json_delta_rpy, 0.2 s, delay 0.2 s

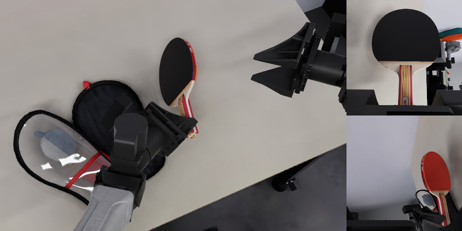R 414 -234 234, 68 72 -16, -19 -5 -98, 59. L 394 -91 100, 55 -71 -44, 4 -51 86, 26. Camera 137 37 841, 37 -13 -92, -33 -94 0

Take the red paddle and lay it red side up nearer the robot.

{"right": {"position": {"x": 3.1, "y": 17.6, "z": -1.4}, "rotation": {"roll": -0.2, "pitch": 0.1, "yaw": 2.9}, "grip": 0.81}, "left": {"position": {"x": -4.6, "y": -0.4, "z": 29.7}, "rotation": {"roll": -13.1, "pitch": 3.7, "yaw": -0.6}, "grip": 0.00}}
